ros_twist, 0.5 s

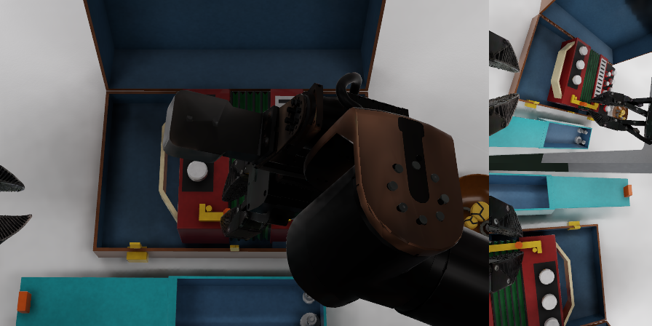R 392 30 117, 3 40 -92, 100 -7 1, 19. L 380 248 154, 24 -70 -68, -95 -32 0, 29. Camera 159 0 861, 36 2 -93, 3 -100 -1

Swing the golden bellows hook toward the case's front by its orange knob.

right_twist: {linear: {x: -0.002, y: 0.000, z: -0.040}, angular: {x: 0.00, y: 0.01, z: 0.00}}
right_gripper: {position: 0.019}
left_twist: {linear: {x: 0.000, y: 0.000, z: 0.000}, angular: {x: 0.00, y: 0.00, z: 0.00}}
left_gripper: {position: 0.030}
